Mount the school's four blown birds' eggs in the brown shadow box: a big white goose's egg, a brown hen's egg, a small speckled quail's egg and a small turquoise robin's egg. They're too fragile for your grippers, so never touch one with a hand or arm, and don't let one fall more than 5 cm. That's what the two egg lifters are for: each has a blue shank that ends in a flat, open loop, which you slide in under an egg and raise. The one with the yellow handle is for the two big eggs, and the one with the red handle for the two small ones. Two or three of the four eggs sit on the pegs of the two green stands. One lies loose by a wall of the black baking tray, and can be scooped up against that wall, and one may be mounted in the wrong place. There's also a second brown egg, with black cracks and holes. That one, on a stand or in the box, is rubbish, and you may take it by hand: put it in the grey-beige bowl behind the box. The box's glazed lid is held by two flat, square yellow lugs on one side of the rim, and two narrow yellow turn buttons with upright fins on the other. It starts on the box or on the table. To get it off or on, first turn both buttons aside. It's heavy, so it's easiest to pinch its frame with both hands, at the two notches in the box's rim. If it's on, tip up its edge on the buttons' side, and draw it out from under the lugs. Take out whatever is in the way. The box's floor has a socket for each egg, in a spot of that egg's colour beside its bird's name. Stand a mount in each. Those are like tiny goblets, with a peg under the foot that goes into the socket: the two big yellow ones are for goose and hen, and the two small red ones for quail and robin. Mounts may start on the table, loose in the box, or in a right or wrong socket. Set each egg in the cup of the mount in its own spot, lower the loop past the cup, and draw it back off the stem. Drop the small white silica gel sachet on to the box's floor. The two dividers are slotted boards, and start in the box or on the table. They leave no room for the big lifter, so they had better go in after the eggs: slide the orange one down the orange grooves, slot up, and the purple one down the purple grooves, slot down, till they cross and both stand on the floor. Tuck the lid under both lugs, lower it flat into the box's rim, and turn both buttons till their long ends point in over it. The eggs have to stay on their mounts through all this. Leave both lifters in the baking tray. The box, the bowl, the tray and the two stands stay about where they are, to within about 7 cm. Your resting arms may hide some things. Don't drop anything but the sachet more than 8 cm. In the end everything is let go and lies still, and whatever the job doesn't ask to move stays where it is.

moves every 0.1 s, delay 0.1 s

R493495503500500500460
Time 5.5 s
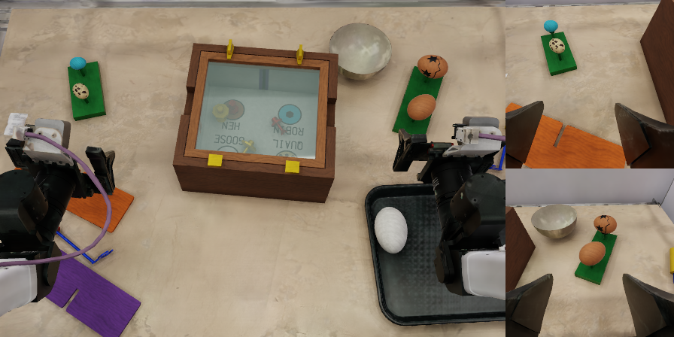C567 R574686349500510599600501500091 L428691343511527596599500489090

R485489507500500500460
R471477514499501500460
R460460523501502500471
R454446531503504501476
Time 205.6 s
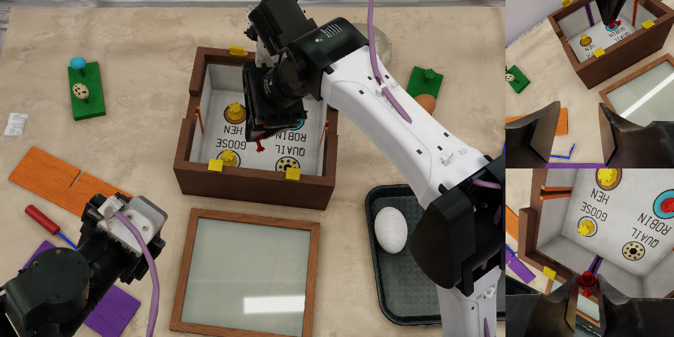C567 R499678342461590517591535524022 L465662304544533584579529447048

R475462458475514515490 L519485488519500501500
R475464458475514514490 L519485488519500501500
R475465458475513513490 L516485490517499501500
R475466458474513513490 L515486492516499501500
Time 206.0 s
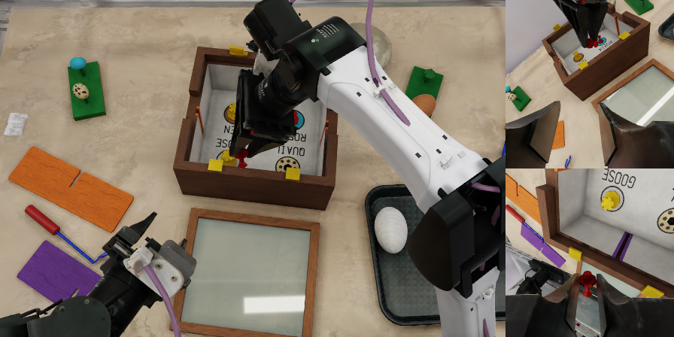C567 R494674333453588502588547502022 L473660297550522584574540446048

R476469457473513512490 L507488497512497500500
R478473458473513510490 L501491501508496499500
R484477465478510508490 L497491504505496498500
R484479469481508507490 L497494503503497498500
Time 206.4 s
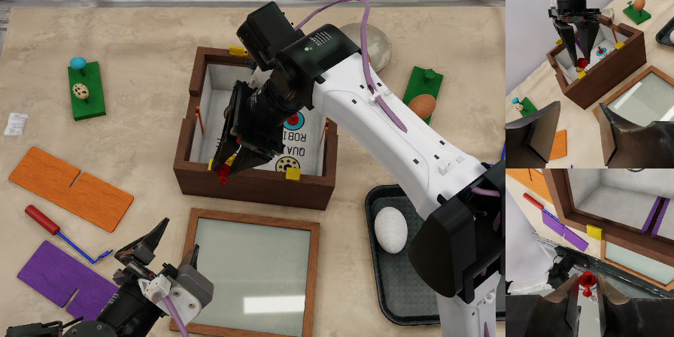C567 R488671324445583489583552481022 L477658295551514585572547449048

R486480473483507506490 L498497502502498499500
R486480475484506506490 L498499502
R487480476486505506490 L498499501
R490480481490504505490
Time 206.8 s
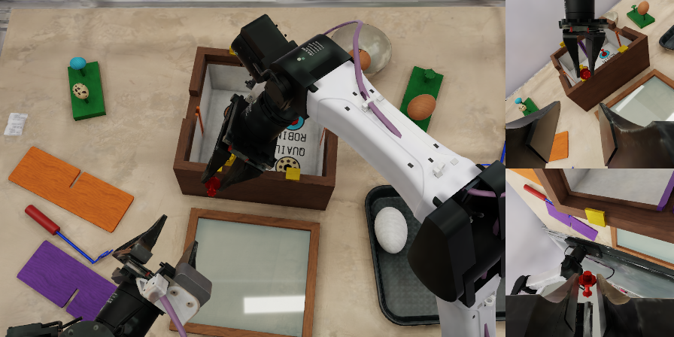C567 R484670319442579481580550467022 L477657296549512586574547451048

R492481482491503505490
R492480483492503505490
R492481482491503505490
R491481481490503505490
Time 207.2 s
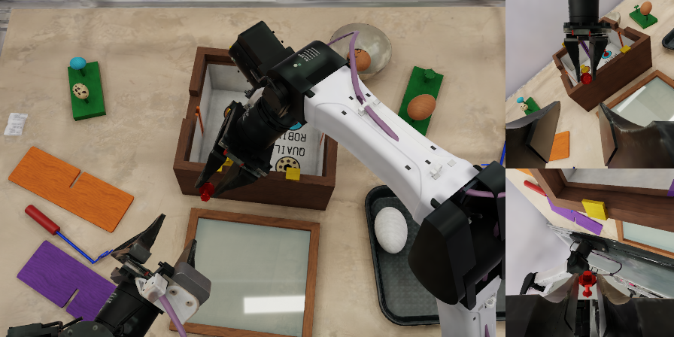C567 R483670316440577478578549460022 L476657296548511587574547452048

R491481482491502505490
R493481484493502504490
R496481486495501504490
R497482488496500504490
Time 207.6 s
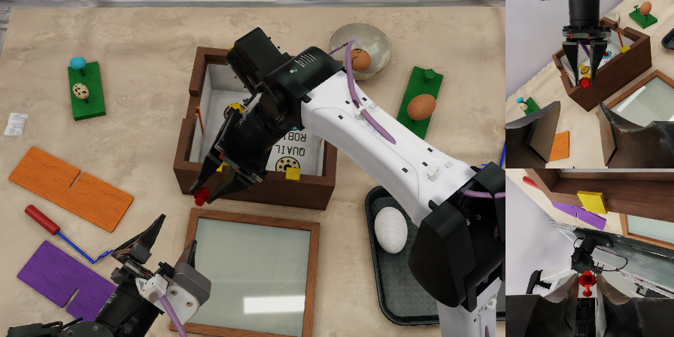C567 R481670314439575475576547455022 L476657296549511587574547452048

R498482489497500504490
R498482489497500503490
R498483489498500503490
R499484490498499503490
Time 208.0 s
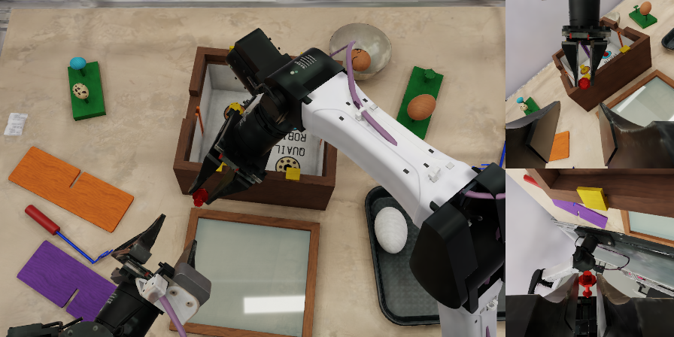C567 R481669314438574475575547454022 L476657296549511587574547452048

R499489492
R500496495
R501502498
R501503500
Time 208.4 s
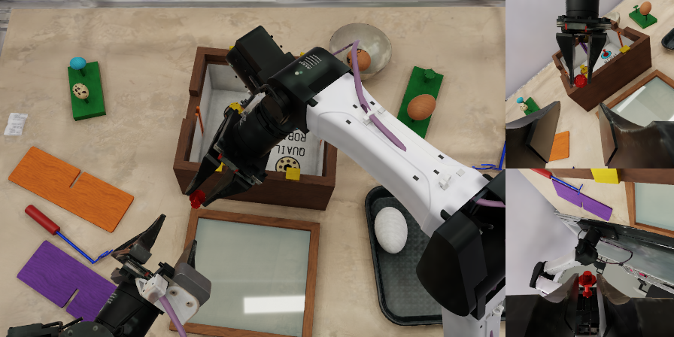C567 R480665311436572473574549454022 L476657296549511587574547452048

R500503501
R500503502
R499503502
R499502502
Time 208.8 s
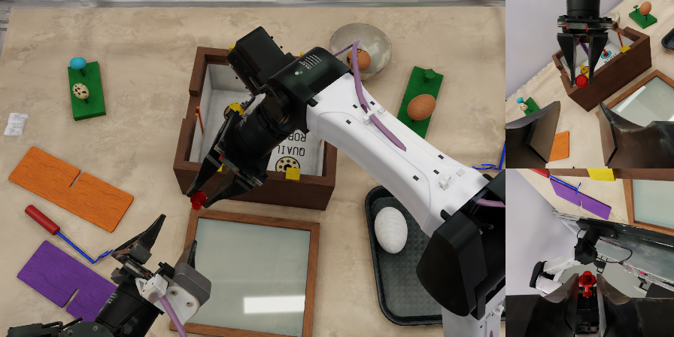C567 R481665311436572473574548454022 L476657296549511587574547452048

R499502502
R499502502
R499502502
R499502502
R499502502
R499502502
R499502502
R499501502
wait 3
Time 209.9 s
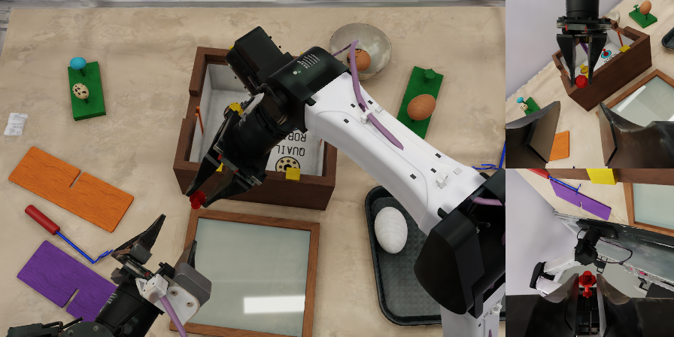C567 R480665311436572472574548454022 L476657296549512587574547452048

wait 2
L502501505
L504501509500499500500
L505502513
L508502515
L510499515502499498500
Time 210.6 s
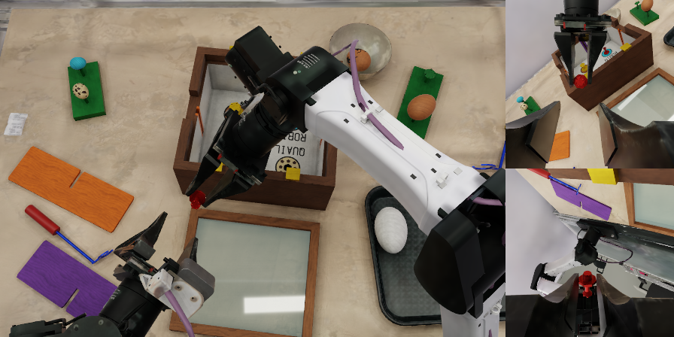C567 R480665311436572473574548454022 L477658298548513587574548452048

L511497515502500497500
L509494511502500496500
L507493511502500496500
L507492510502501496500
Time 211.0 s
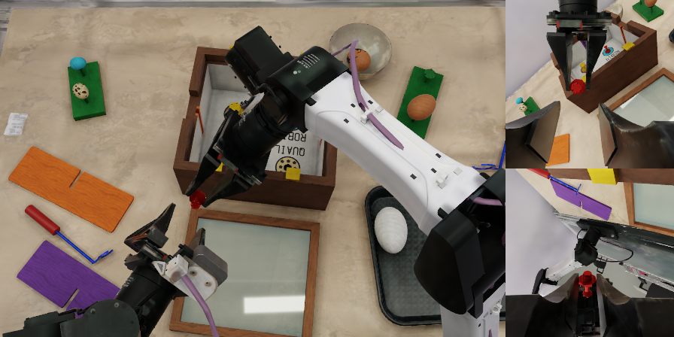C567 R480665311436572473574548454022 L479661301547515587573550453048

L507492511502500496500
L507492512502500496500
L508492511502500496500
L507490512502500496500
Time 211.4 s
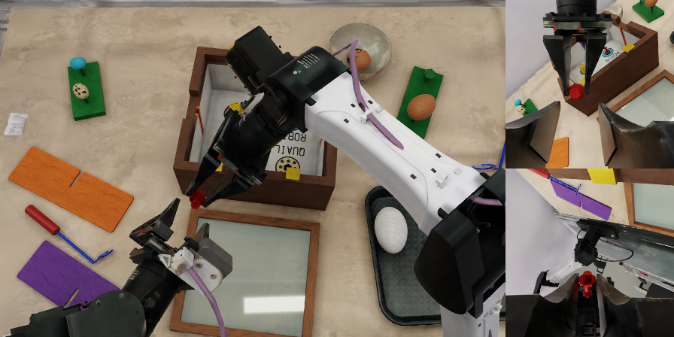C567 R480665311436572473574548454022 L480661304547515587573549453048

L506489509502500496500
L505486507503500495500
L504485505503500494500
L503485505503500495500
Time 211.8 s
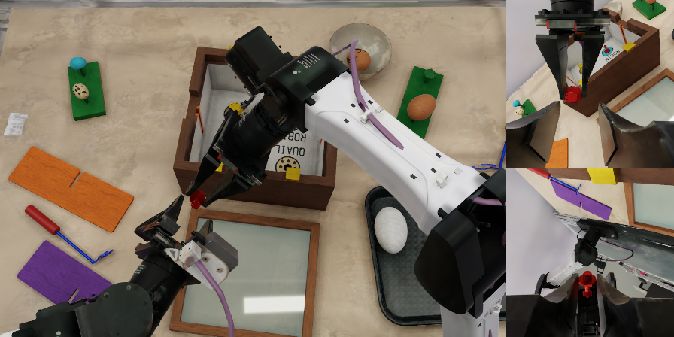C567 R480665311436572473574548454022 L481663305547516587572550452048

L503487505503500495500
L502487505502500496500
L502488504502500496500
L502491502501500497500
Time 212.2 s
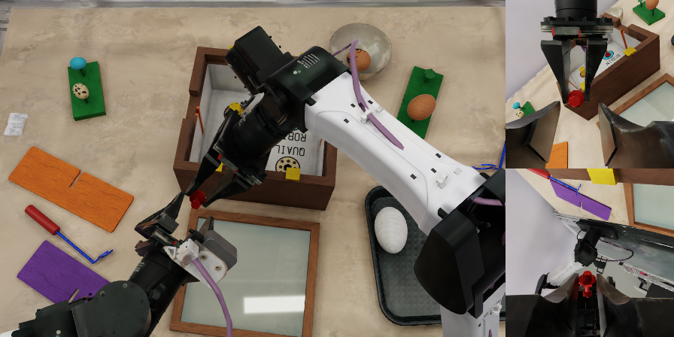C567 R480665311436572473574548454022 L481661306547514587573549453048

L502492501
L502493501
L501495500
hold
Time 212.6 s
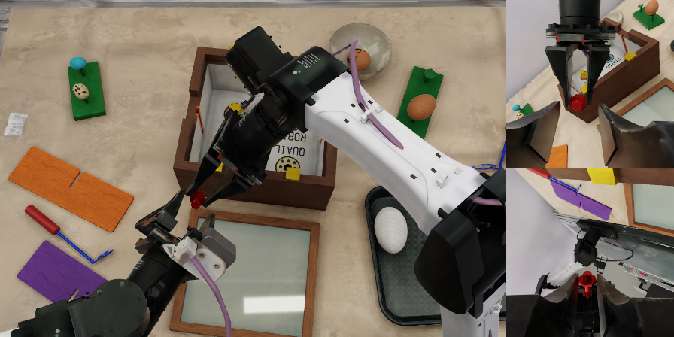C567 R480665311436572473574548454022 L482659306548512587574548453048

hold
hold
hold
L499501500500500501460
L500501500500500501460
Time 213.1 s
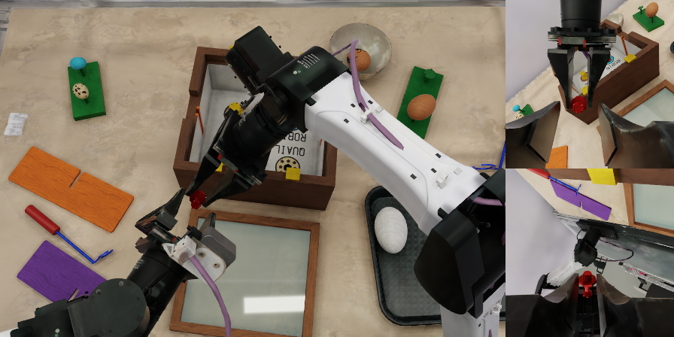C567 R480665311436572473574548454022 L482659306548511587574548453042

L500501500500500500472
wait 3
L500501500500500500504
hold
L500501500500500501490
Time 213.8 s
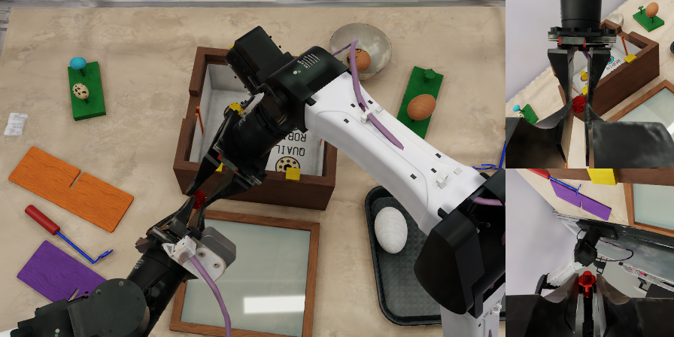C567 R480665311436572473574548454022 L482659306548511587574548453012

hold
R500500500500500500519 L500501500500500500504
R500500500500500500519
R500500500500500500516
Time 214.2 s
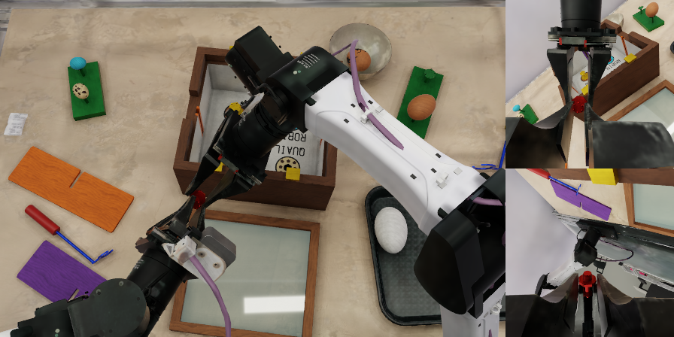C567 R480665311436572473574548454031 L482659306548511587574548453012

hold
hold
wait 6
R507493503
R514487507500501500500
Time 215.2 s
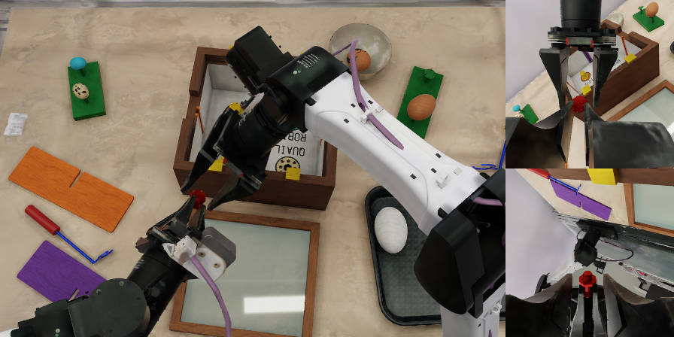C567 R480665311436572473575548454040 L482659306548511587574548453012

R525479510501501499500
R533475512502501498500
R539483509507499495500
R540492504512497493500
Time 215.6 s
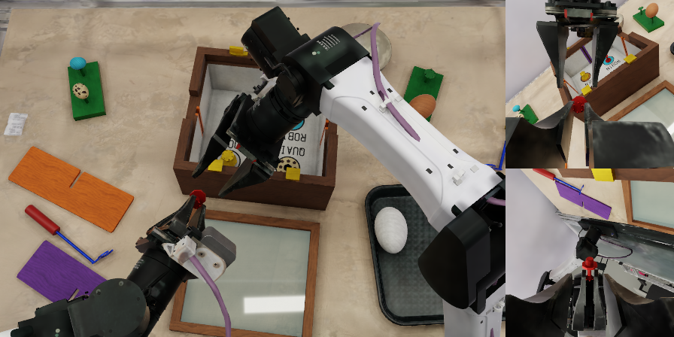C567 R486659316436573476574550454040 L482659306548511587575547453012

R542501499515495490500
R543500498518494490500
R545501498520494490500
R546505500520495489500
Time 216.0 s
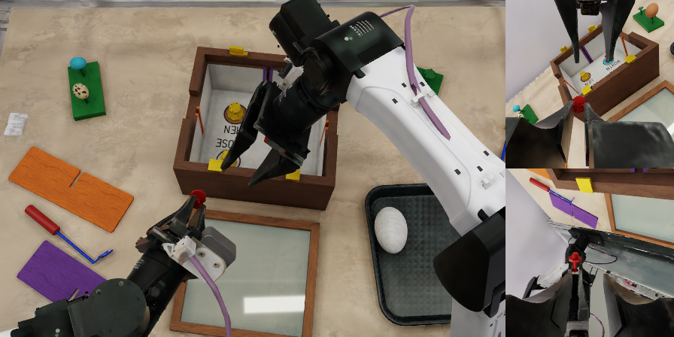C567 R496658318442580484579550464040 L482659306548511587575547453012

R546508503520496489500
R544508505521496489500
R542508507522495489500
R542507509522495489500
